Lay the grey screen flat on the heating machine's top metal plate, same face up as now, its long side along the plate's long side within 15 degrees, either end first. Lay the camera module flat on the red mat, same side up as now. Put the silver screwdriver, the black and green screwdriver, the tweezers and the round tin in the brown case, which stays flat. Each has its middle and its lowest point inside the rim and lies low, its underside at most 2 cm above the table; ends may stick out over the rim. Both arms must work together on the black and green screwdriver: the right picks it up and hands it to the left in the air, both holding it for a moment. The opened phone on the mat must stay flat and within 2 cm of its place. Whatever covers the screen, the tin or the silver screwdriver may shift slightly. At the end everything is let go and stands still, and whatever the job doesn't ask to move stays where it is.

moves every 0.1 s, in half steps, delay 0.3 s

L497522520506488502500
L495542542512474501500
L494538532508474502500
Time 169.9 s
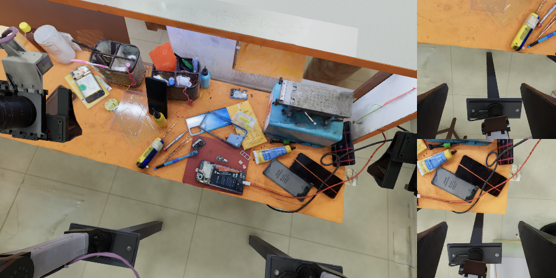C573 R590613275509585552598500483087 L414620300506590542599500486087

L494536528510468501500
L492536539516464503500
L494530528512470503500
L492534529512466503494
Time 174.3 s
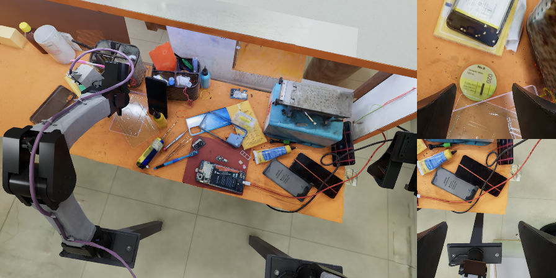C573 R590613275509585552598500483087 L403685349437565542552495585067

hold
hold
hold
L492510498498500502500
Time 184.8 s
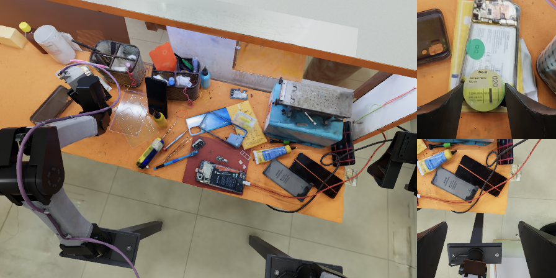C573 R590613275509585552598500483087 L384686358439542567574500567048

L499432510516498499490
L498440508514498499490
L497440510516498499490
L499438510516498499490
L498446508514498499490
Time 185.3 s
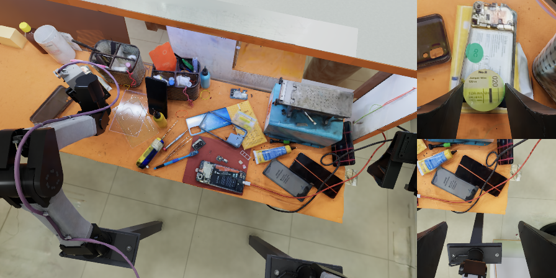C573 R590613275509585552598500483087 L384683358439541568574499567048

L498464506510498499490
L498484502
L498496502
L498498502
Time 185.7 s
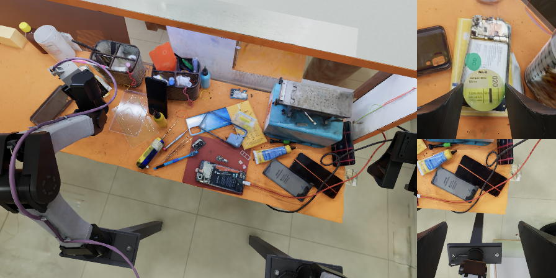C573 R590613275509585552598500483087 L384677359439537570574496567048

hold
hold
hold
hold
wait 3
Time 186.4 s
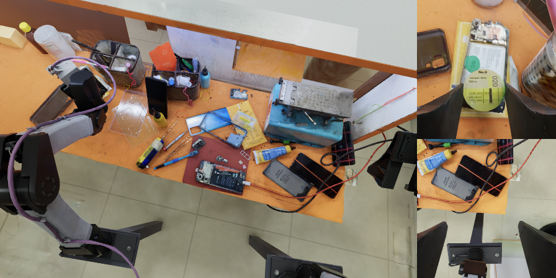C573 R590613275509585552598500483087 L384676359439537570574494567048

hold
L470500496500494500490
L439498492500488500490
L417498489500484502490
L425502486500486502490
L427506486498488500490
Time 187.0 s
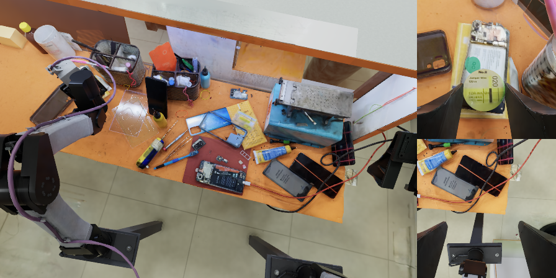C573 R590613275509585552598500483087 L383675359438536570573494568048

L423508487496488500490
L409508487496486500490
L435518488494490500490
L449548487486494499490
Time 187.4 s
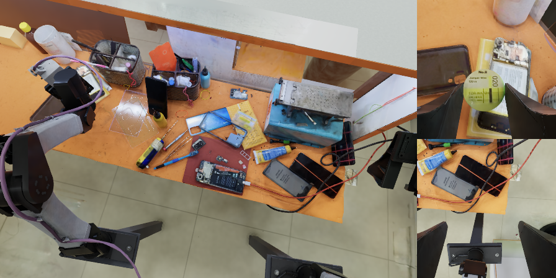C573 R590613275509585552598500483087 L371673358432534565567492574048

L459572486480496497490
L457580485480496497490
L461570484482498497490
L477564487484500497490
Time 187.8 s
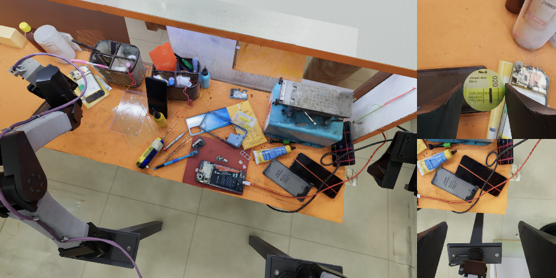C573 R590613275509585552598500483087 L360670357427532560561491579048

L492558492484504497490
L498558492484504497490
L500558492484504497490
L500558492486504497490
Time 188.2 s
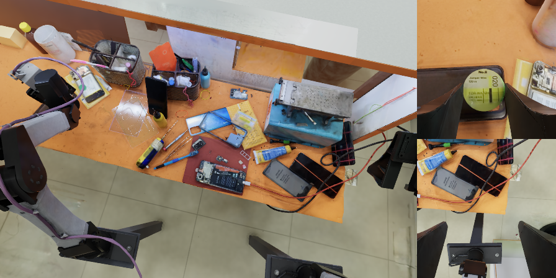C573 R590613275509585552598500483087 L355677355425536556558494582048

L499556490486504497490
L499556490486504497490
L499554490486504497490
L499550490486504497490
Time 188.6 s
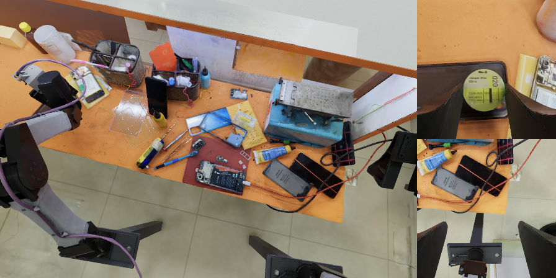C573 R590613275509585552598500483087 L355680354425537555558496582048

L498544492488504497490
L498540492488504497490
L498538492488504497490
L500540492488504497490
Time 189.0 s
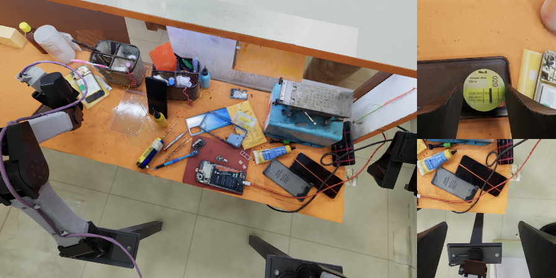C573 R590613275509585552598500483087 L355683354425539554558497582048

L498540492490504497490
L498534492490504497490
L498520494494502498490
L500508498
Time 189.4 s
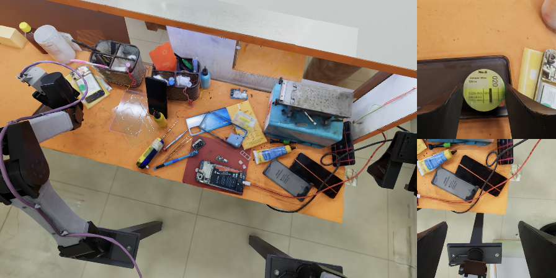C573 R590613275509585552598500483087 L355684354426540554558498581048

hold
hold
hold
hold
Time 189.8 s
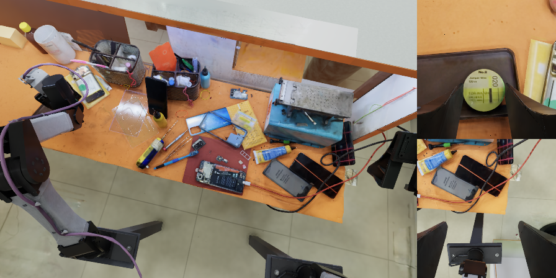C573 R590613275509585552598500483087 L355688353427542553559501581048

hold
L500500498500500500514
L500500500500500500509
L500500500500500500506
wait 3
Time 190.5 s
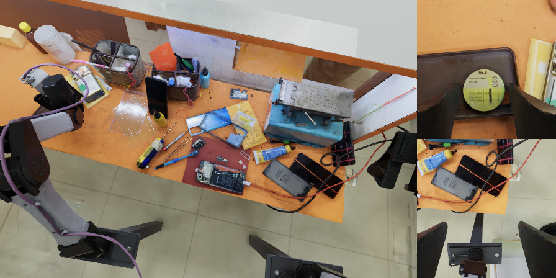C573 R590613275509585552598500483087 L355688353427543553559501581058

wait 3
L498456506510500501500
L497414512518500505500
L497416512518500505500
L497422510516500505500
L498442506512500503500
L498458504508500502500
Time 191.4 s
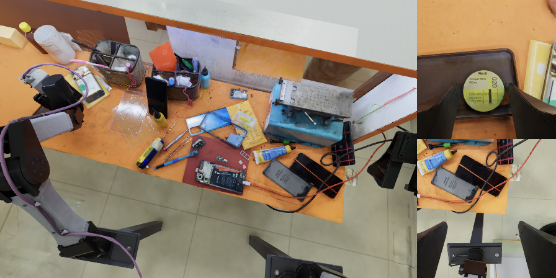C573 R590613275509585552598500483087 L355686353427541554559500581057

L500458504508500502500
L500458504510500501500
L500464504508500502500
L500478502
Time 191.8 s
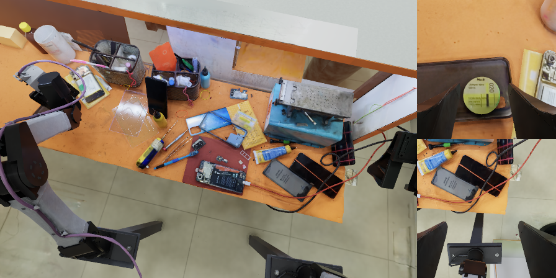C573 R590613275509585552598500483087 L355682354426539555559498581057

L500494500
hold
hold
L527500484494512498500
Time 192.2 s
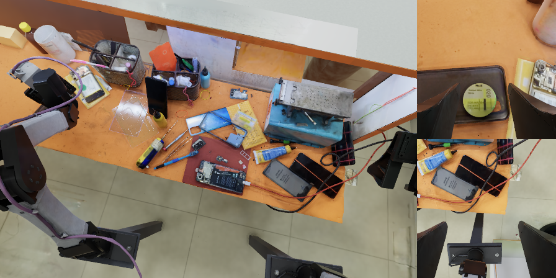C573 R590613275509585552598500483087 L354677355426537556559496581057

L552498469488524497500
L558498464484528497500
L566500464482532497500
L580510459478538495500
L574516465478534497500
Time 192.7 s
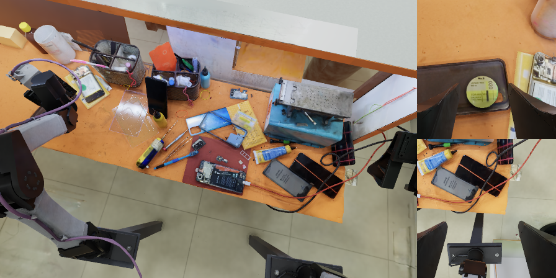C573 R590613275509585552598500483087 L357675352429538559563496578057

L576510465480536497490
L580512459478540497490
L570514462480534497494
L572510466480536497493
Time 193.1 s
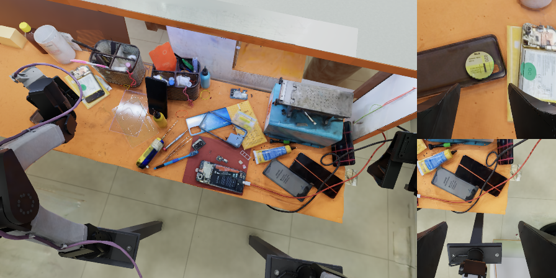C573 R590613275509585552598500483087 L366673346439545566574501568055

L580514459476540495493
L572516462480536497500
L574508464482536497493
L577514455478538495493
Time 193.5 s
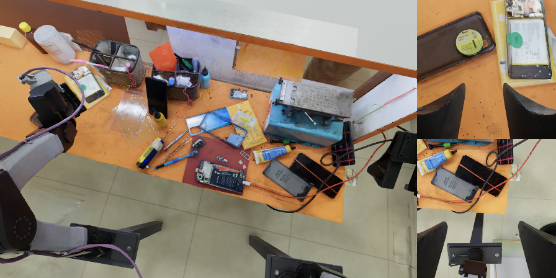C573 R590613275509585552598500483087 L376673340451553569584505555043

L570516460480534497495
L572512462482536497493
L577514453478540495493
L568516458480534497500
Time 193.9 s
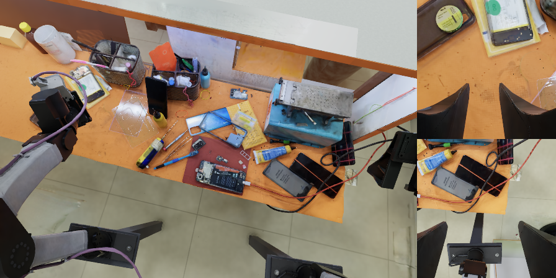C573 R590613275509585552598500483087 L387672333465561571592507539035

L570510460482536497493
L577514453480538495493
L568516460482534497500
L570512462482536497500
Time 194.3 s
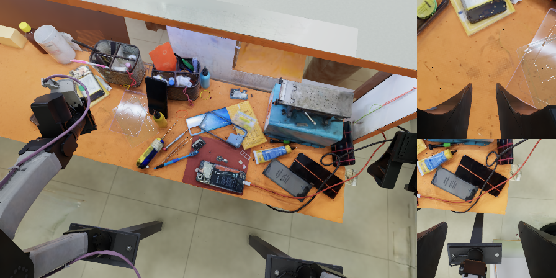C573 R590613275509585552598500483087 L397670327478567570597508523027

L575516453480538497500
L570512462484534497500
L574504469488536497500
L580508465486538497500
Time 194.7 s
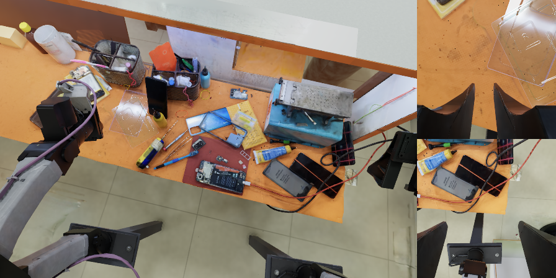C573 R590613275509585552598500483087 L407671320490574566600507506022

L576508471488536497500
L579502479492536496500
L585502481492538496500
L585500485494536496500
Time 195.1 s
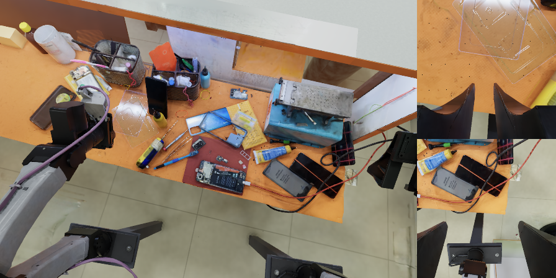C573 R590613275509585552598500483087 L419671314503579561599505488022

L588496493498536496500
L592498496500536498500
L592502498500536498500
L594508502502536498500
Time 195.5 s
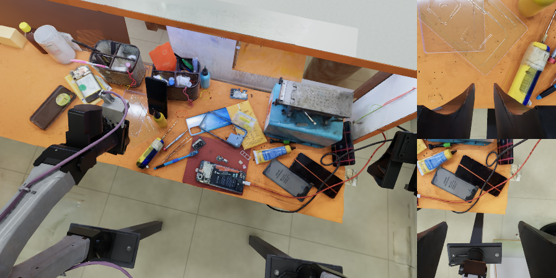C573 R590613275509585552598500483087 L432672310515581556595503470022

L595512508504536500500
L599512510506536500500
L569512510502526500500
L569512510502524500500
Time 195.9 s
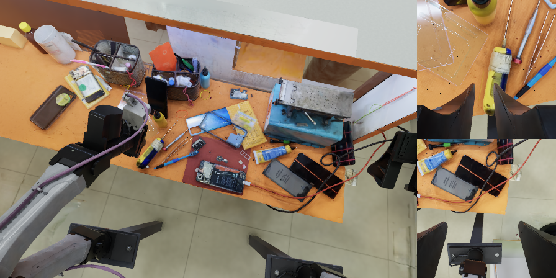C573 R590613275509585552598500483087 L446671309526580554588502453022

L579514511504528500500
L591516511506532500500
L568516506502526502500
L544530501496518504500
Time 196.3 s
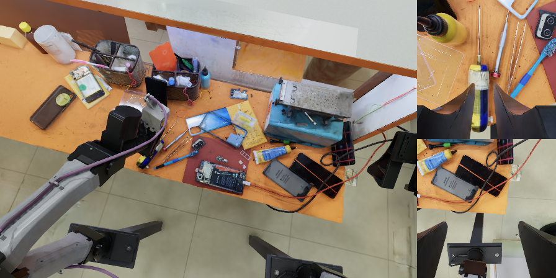C573 R590613275509585552598500483087 L458672310534578552581503442022

L528540502492512506500
L524548499490510507500
L522544499490510507500
L522536499492508504500
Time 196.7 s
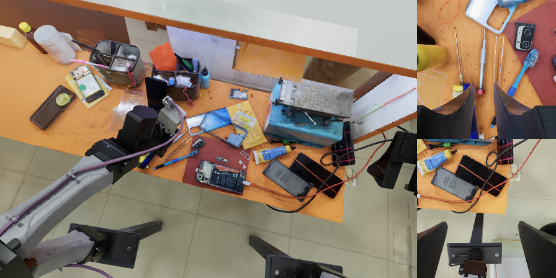C573 R590613275509585552598500483087 L467674311539578549575505433022

L520530501494508502500
L520528501494508502500
L520528501494508502500
L520530501494508504500
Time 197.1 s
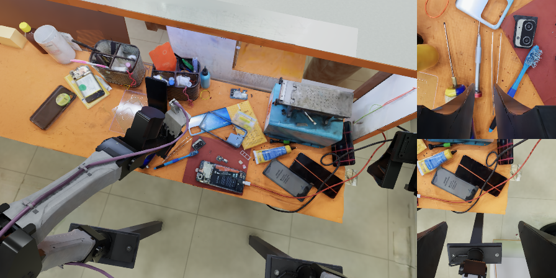C573 R590613275509585552598500483087 L468679310538581545573504432022

L520528501494508504500
L518522501496506502500
L516516501498506500500
L514514501
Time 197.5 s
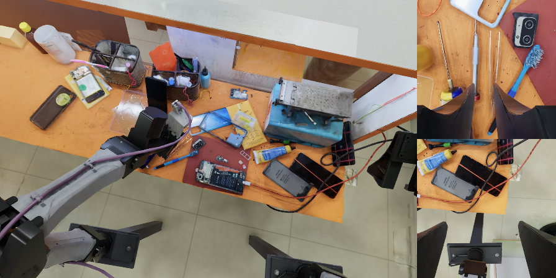C573 R590613275509585552598500483087 L468682310537582543572503431022

L514514499498506502500
L512516499496506502500
L512516499496506502500
L510512499
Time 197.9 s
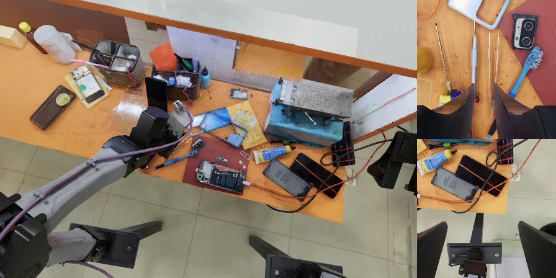C573 R590613275509585552598500483087 L469683310537582543572503431022

L508506500
L506500502
L504500502
hold
